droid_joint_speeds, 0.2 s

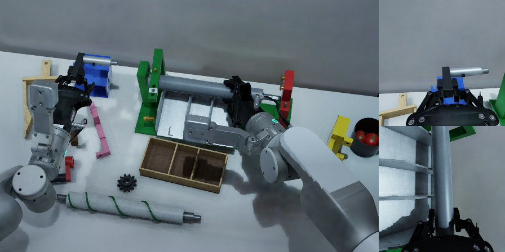R joints 71 18 -86 -56 1 11 14, 704 -3 117, 76 45 -47, 51 4 86, 29. L joints -60 43 93 -65 -81 -31 20, 695 307 125, 100 -3 -1, -3 -100 5, 14. Camera 103 -15 1043, 48 8 -87, 15 -99 0

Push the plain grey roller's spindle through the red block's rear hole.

[0.03, -0.10, 0.00, 0.23, 0.00, -0.12, 0.03, 1.00, 0.00, 0.00, 0.00, 0.00, 0.00, 0.00, 0.00, 1.00]
